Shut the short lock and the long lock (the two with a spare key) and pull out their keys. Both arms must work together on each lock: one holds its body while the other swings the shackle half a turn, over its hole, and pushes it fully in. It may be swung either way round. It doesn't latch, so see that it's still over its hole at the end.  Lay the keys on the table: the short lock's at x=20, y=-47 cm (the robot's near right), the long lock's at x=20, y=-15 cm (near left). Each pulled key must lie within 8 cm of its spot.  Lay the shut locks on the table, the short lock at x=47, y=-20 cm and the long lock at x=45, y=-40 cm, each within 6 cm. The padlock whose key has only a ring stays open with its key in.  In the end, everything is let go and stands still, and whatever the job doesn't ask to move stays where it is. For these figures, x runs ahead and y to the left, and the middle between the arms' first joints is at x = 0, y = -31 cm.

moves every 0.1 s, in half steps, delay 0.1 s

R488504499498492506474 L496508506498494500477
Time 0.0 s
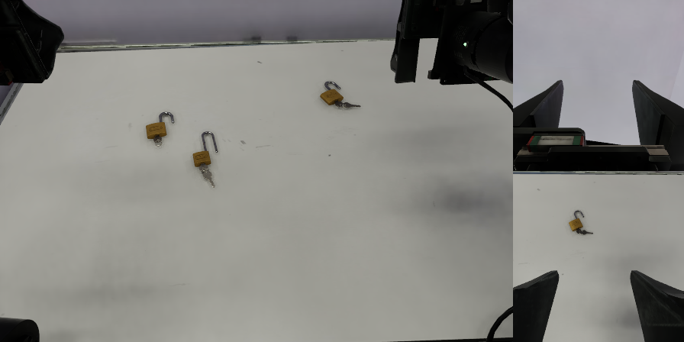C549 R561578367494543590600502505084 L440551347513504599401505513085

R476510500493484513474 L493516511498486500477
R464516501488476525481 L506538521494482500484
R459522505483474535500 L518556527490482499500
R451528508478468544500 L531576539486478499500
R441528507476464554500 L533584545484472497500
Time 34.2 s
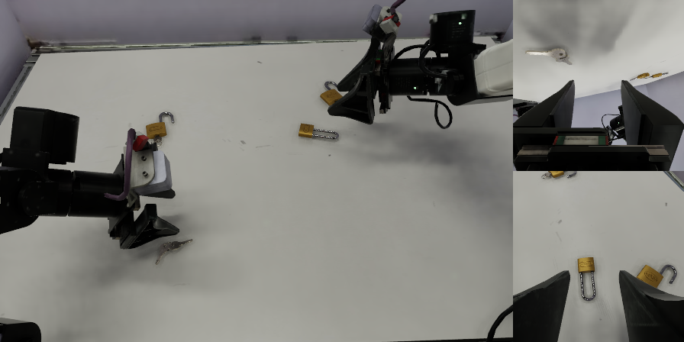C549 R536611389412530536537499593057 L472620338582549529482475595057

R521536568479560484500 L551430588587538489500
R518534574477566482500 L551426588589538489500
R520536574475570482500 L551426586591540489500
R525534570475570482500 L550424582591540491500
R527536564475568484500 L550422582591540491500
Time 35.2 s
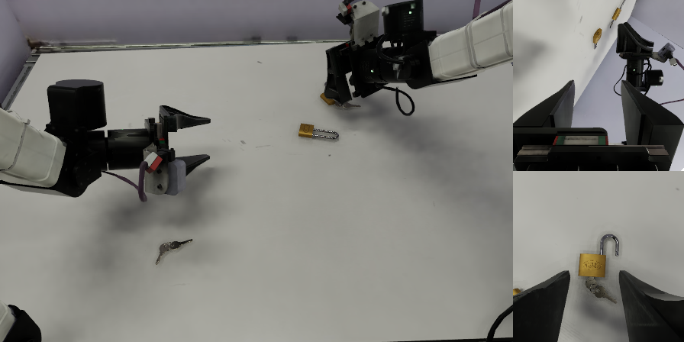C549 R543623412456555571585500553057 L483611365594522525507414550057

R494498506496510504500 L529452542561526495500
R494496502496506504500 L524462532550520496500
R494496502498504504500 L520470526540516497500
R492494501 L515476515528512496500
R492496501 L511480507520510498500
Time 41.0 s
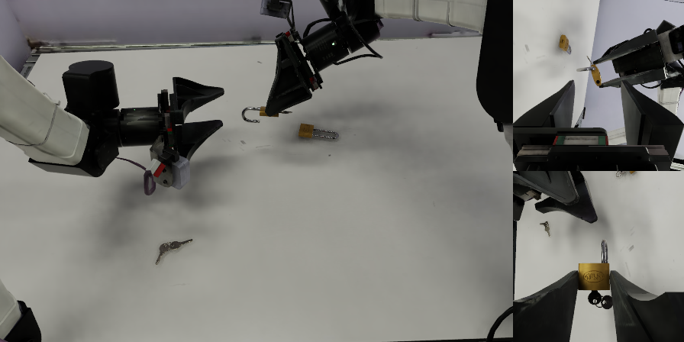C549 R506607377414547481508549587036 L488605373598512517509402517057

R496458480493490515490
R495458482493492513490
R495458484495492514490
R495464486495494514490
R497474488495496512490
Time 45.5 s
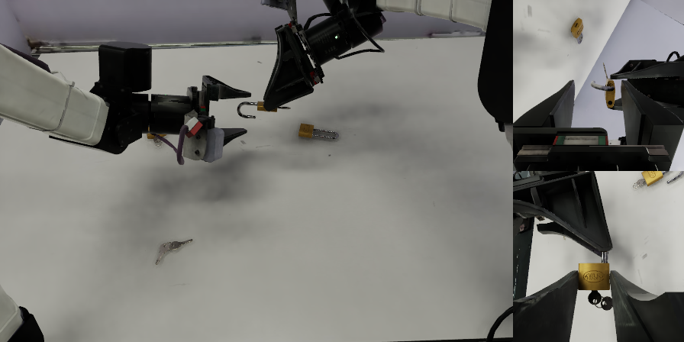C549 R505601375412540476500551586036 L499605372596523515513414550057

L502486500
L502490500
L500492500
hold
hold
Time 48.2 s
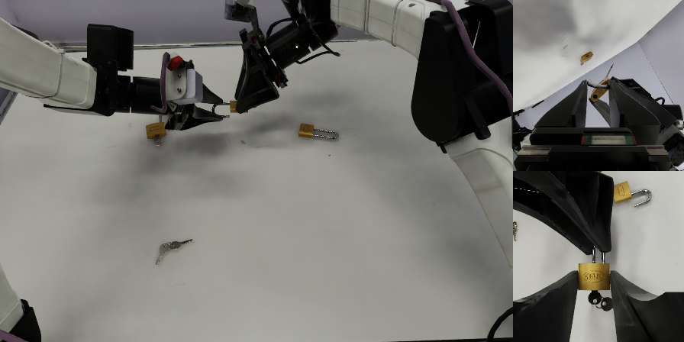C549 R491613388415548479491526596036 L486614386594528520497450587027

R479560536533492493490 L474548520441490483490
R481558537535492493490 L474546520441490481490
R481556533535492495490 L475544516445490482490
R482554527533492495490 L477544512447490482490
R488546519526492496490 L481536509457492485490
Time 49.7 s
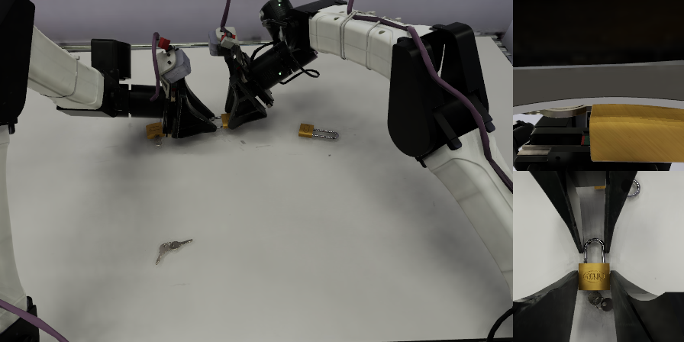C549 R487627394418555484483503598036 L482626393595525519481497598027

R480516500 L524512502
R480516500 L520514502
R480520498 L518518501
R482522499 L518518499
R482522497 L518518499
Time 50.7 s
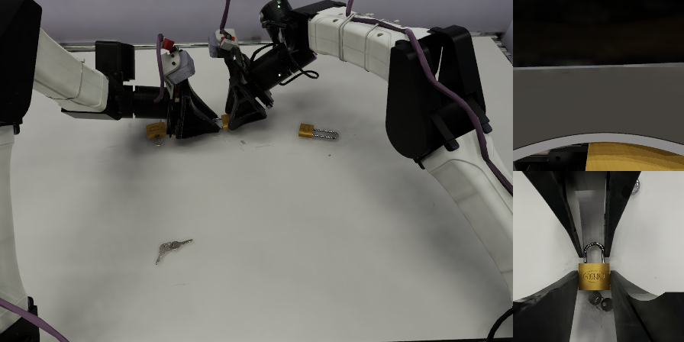C549 R487628394418556485483503599036 L483627393595525520480497598027

R480516494 L510512497
R480510494 L508506495
R480506494 L508502495
R482506495 L508502495
R482506495 L508502495
R482506495 L508502495
R482506495 L506502494
R482506495 L506502494
R482506495 L506502494
R482506495 L506502494
R482506495 L506502494
R482506495 L506502494
R490504497 L504502498
R500504500 L500502500
hold
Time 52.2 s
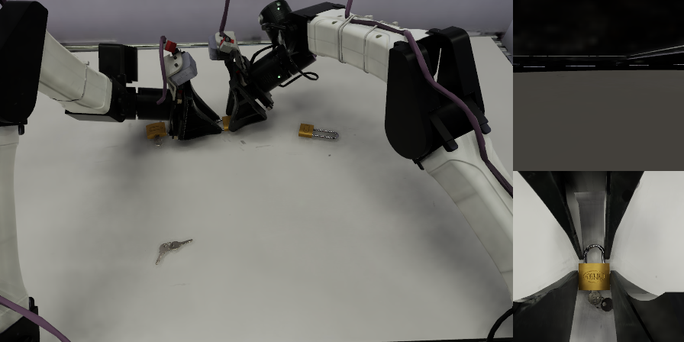C549 R487629394419557485484503599036 L484629394595525520480498598027

hold
R498502498502498502514 L500502498500502500525
R498502498502498502514 L500502498500502500525
R498502498502498502513 L500502498500502500524
R506496498 L488506499
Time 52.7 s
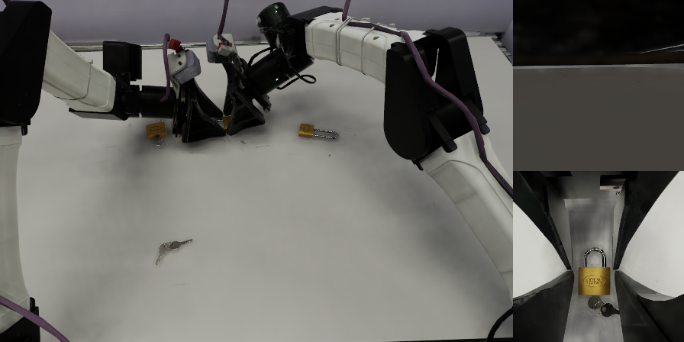C549 R486630394418556485483501599048 L486628394595524518482498598050

R510496499 L484508499
R510496499 L484508499
R510496499 L486508499
R514496499 L490508499
R518496499 L496508502498498502500
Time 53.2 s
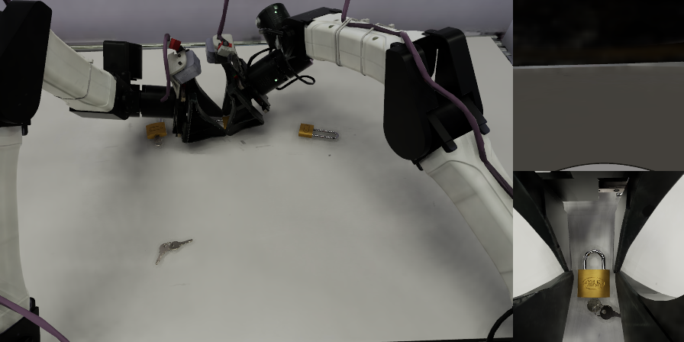C549 R485630394418555485483501599049 L486627394596524517483497598051

R524498500 L504508500
R532498501 L508506503
R542500501 L512506505
R550500502 L516506503
R554502502 L516502505
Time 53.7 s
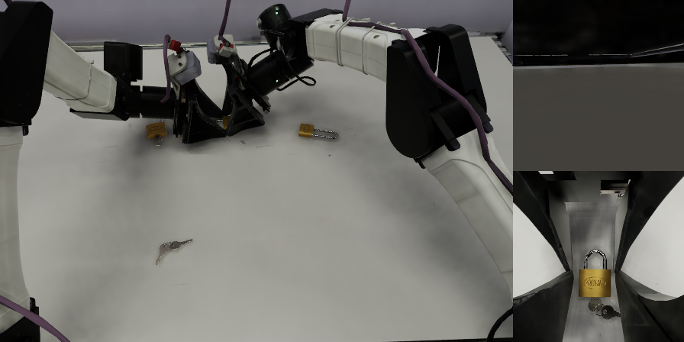C549 R485630394417554485482500598049 L486628394596524517483498599051

R556502506 L513500507
R550502508498502494500 L509498509
R546502508499502492500 L505500510
R544502507499502492500 L503500510
R541502509499504492500 L501500510
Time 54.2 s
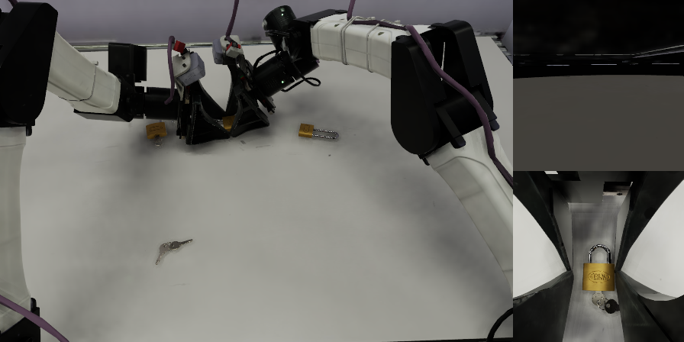C549 R487630393417553483481501598049 L488628393596524516484498599051

R541502509501504492500 L501500510
R541502511501504492500 L501500508
R537502509499504492500 L502500506
R529502508499504492500 L500500504
R516500505500502494500
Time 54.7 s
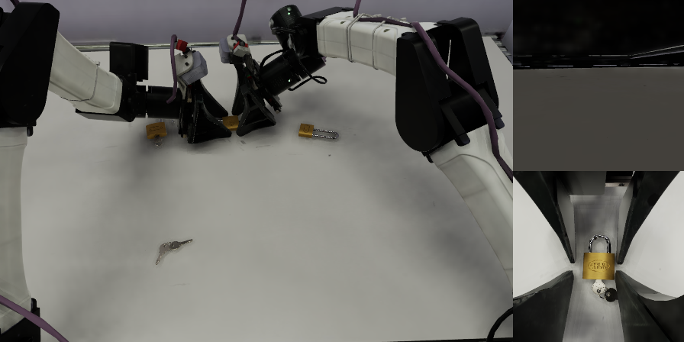C549 R491630394417553483481501598049 L488628394595524518482498598051

R506500502
hold
hold
hold
hold
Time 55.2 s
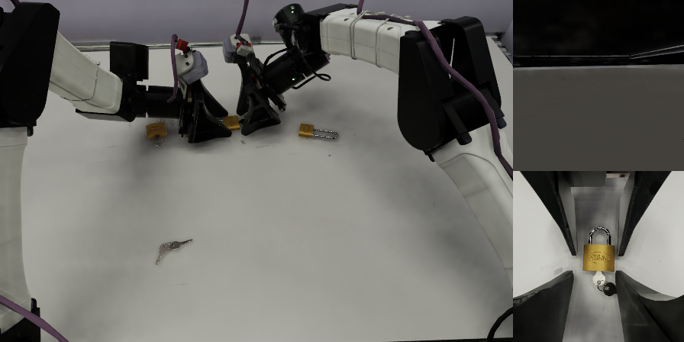C549 R493630394418556484481501598049 L488628394595525518482498598051

R496500502
R496498502
R496500500
R496500500
R496500498
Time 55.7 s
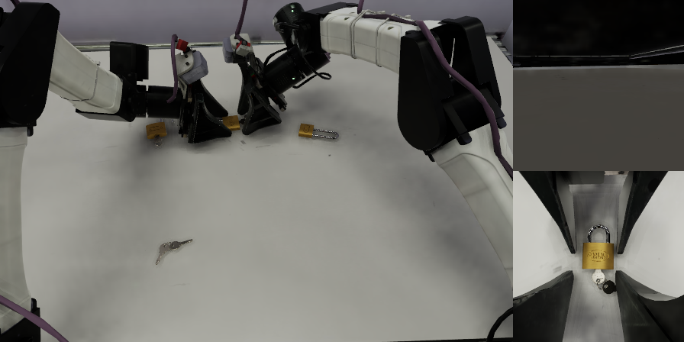C549 R493630394419557484482501598049 L488628394595525518482498598051

R496500502498500502495 L498500502498500500493
R498500506498500502495 L498500504498500500493
R498500506 L498500504498500500462
R496500504 L498504498496500500467
R496500500 L498506496496500500476
R496500500 L498506494496500500476
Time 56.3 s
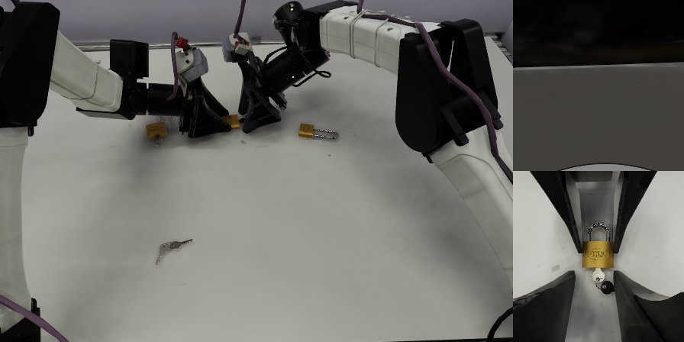C549 R493630395420558485482501598044 L488628395595524519482497598036

R496500500 L498506496496500500476
R496500500500500506463 L498506496
R496500500500500504463 L498506494
R494502498498498504475 L498506494
R494502494498498502494 L500506494
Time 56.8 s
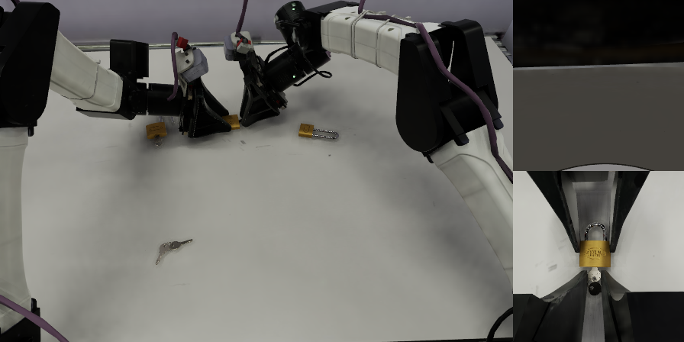C549 R493630396419557485483501599015 L488628395595524519482497598036

R494502494498498502494 L500504494
R494502494500498502493 L500504494
R498500494 L498504496
R504502494498498502490 L500504496
R516502497 L500506494
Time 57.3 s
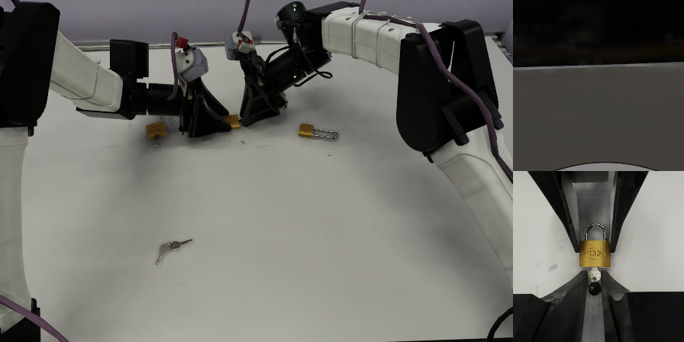C549 R493630396418555485483501598015 L488628395595524518482497598036

R526500498 L500506494
R536500499 L498506496
R548500502 L498504496
R558488507504504494490 L498506496
R569478509507508492490 L500506496
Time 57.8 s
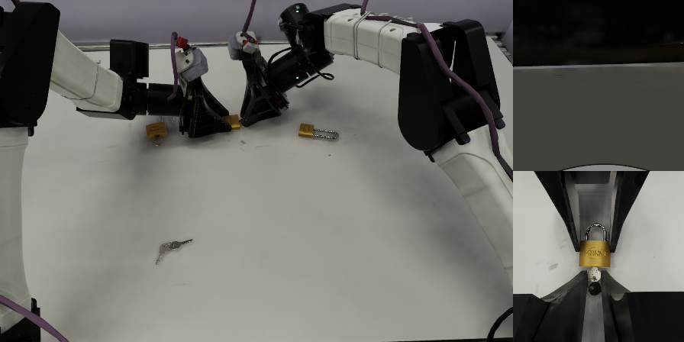C549 R494630396416552483480500598015 L489628395595524518482497598036

R580462502509514493490 L498506498
R586446501511520491490 L494504504
R596436477513526491490 L485504509500494502490
R590428455513528493490 L485504515504492504490
R574426428518526497490 L489504513504494504519
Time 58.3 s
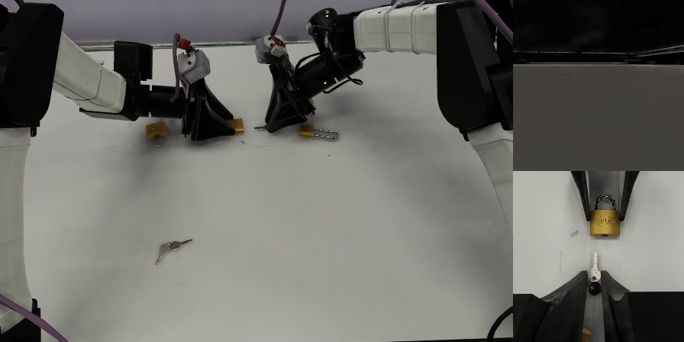C549 R508629389417555487488506599015 L490628393596523514485500599036

R562426423524524500490 L495502508504496504519
R565436417526526502490 L502502504502498502518
R567448415524526500490 L506496498
R575458412518528499490 L504494496
R579464410516528497490 L502492494500502500500
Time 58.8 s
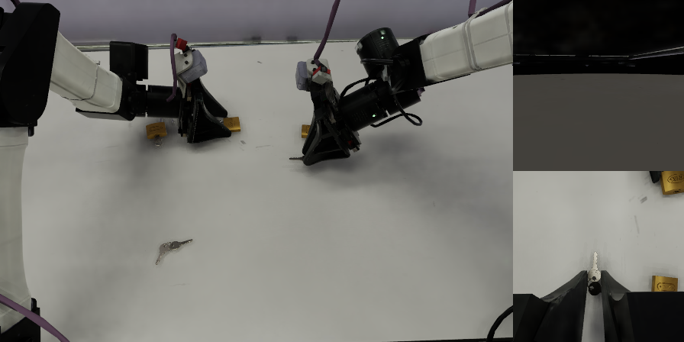C549 R523624363417556497501507600015 L488629395595525518482500598054

R578468406514528497490 L497482490498502500500
R576472402512528497490 L493472487496502500500
R571484413514524497490 L485454485
R568496423512522497490 L477434484496504500500
R554512448514518497490 L475416486
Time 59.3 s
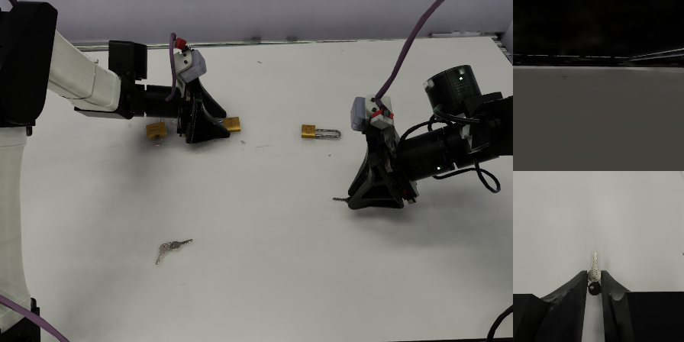C549 R537621339418556509515506599015 L487628394595526518481502598054

R545526463512514497490 L477400490504504496500
R534532481512508497490 L486388499512506495500
R527534494512506497490 L492380505519508493500
R520526502514502497490 L497384512523508492500
R514520505514500497490 L499390514525508492500
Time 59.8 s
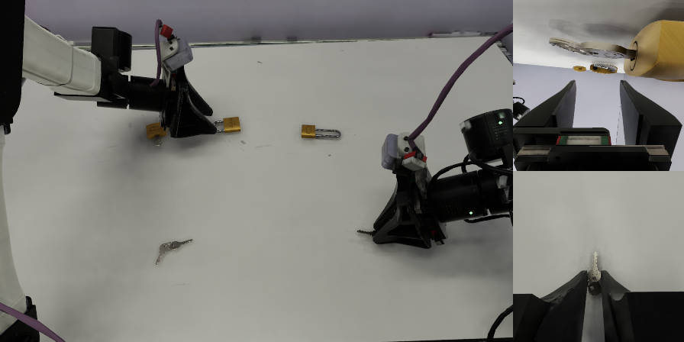C549 R545627329419557515523507597015 L481623391594530518479508597054

R509510509514498497490 L503406510523508492500
R505502512512498497490 L507414509521510492500
R505498512512498497490 L509420509521510492500
R505498510512498497490 L509420509521510492500
R505498510512498497490 L509422509521508490500
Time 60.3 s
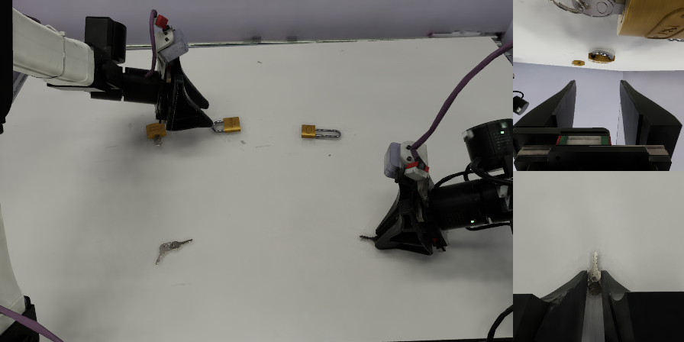C549 R546630328419557515523506597015 L480620392594530518479507597054

R505498510510498497490 L509422509521508490500
R503498510510498497490 L509426509521508490500
R503498508508500497490 L509442509517508491500
R502498506 L506470504510506495500
R502500504
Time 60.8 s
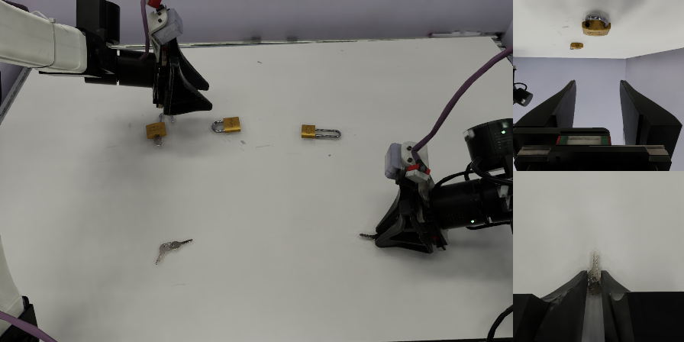C549 R546629329419557516522503598015 L481609393595525518482499598054

L500514498
L500516498
L500516500
L498516498
L498516498
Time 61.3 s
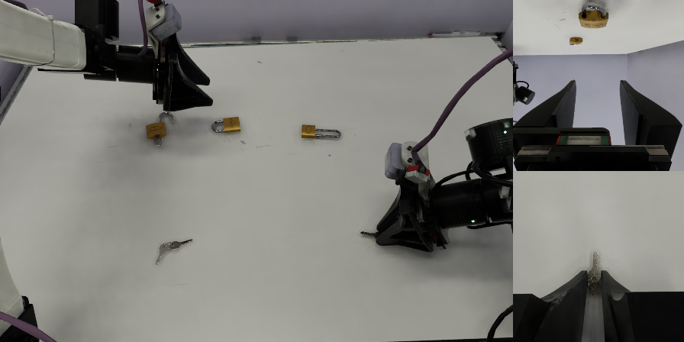C549 R546629330420557518523500597015 L481608393596524517483497599054

L498516498
L500516498
L500514498
L498514498
R500498500498500502520 L498514498
R500500500498500502520 L498514498
R500500500498500502517 L500512498
L500510500
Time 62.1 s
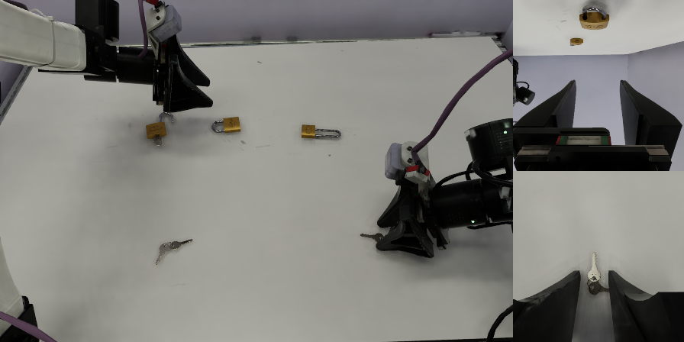C549 R547629330420558518523500597033 L481609393596524517483498599054

L500506500
L500502502
hold
R499494492496498500500
R499490486492498499500
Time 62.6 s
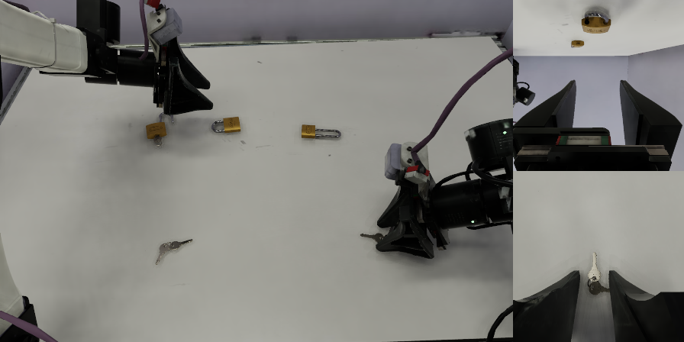C549 R547630329420558518523501597033 L481610393596524517483499599054

R503472484490498501500
R505456484488498501500
R512434495494498502500
R518420503
R527422508
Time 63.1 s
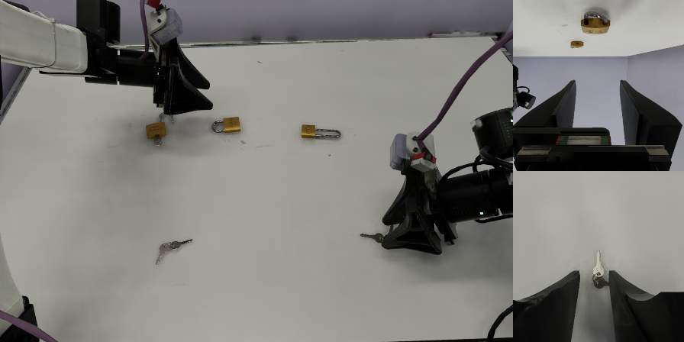C549 R548624329421558516523505597033 L481610393595525517483498598054

R533428509496496502500
R533440509496494502500
R530450506498494502500
R522460506500492502500
R517466509506492500500
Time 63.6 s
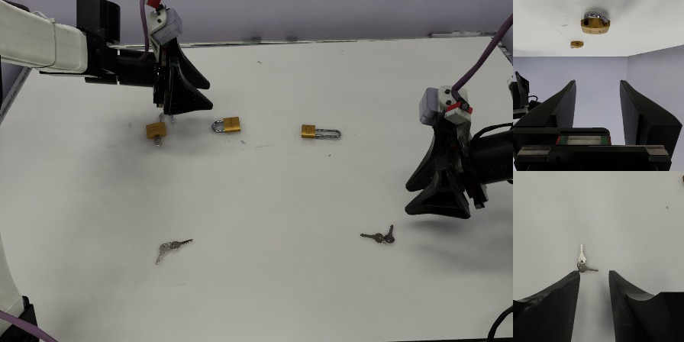C549 R555612334421558519525503597033 L481610393595525517483498598054

R508474507506494500500
R502482502504494502500
R498486498
R498486500
R498486502
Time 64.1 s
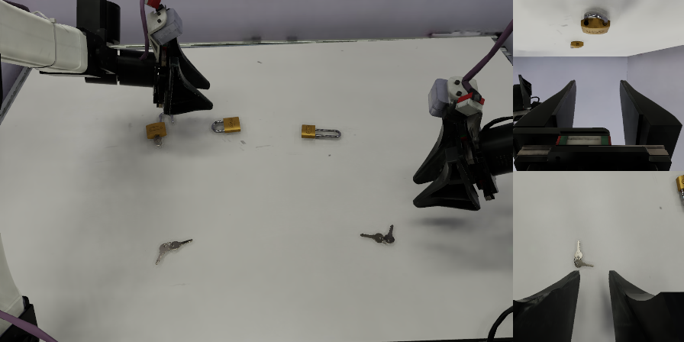C549 R556610335421559518523502597033 L481610393595525517483499598054

R498486502
R498488502
R498494500
hold
hold
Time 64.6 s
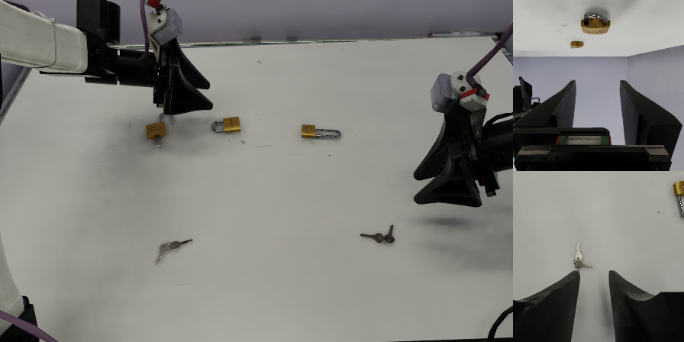C549 R556608336420557517522501598033 L481610393595525517483499598054

hold
hold
hold
hold
hold
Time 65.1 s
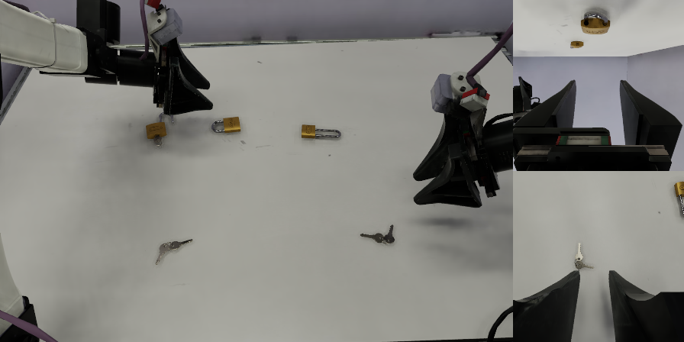C549 R556608336420557517522501598033 L481610393595525517483499598054

hold
hold
hold
hold
hold
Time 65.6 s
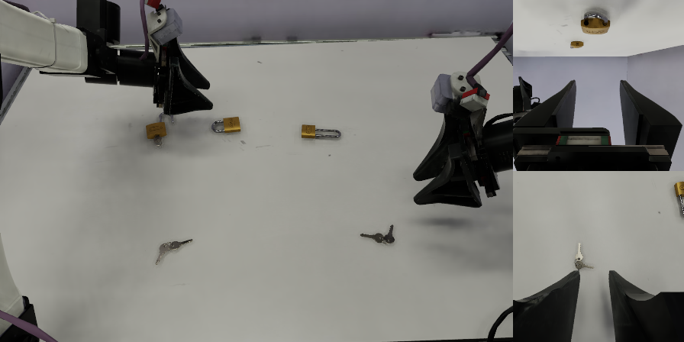C549 R556608336420557517522501598033 L481610393595525517483499598054

hold
hold
hold
hold
hold
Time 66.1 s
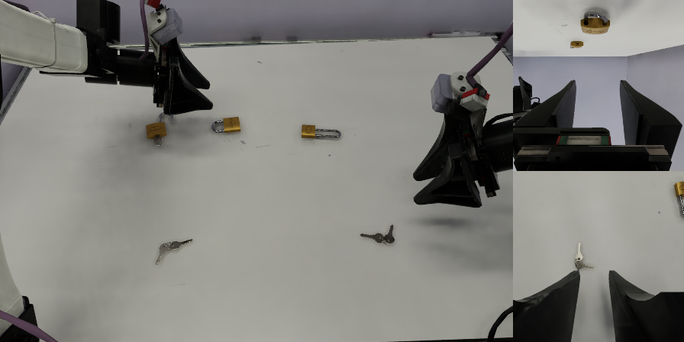C549 R556608336420557517522501598033 L481610393595525517483498598054

done
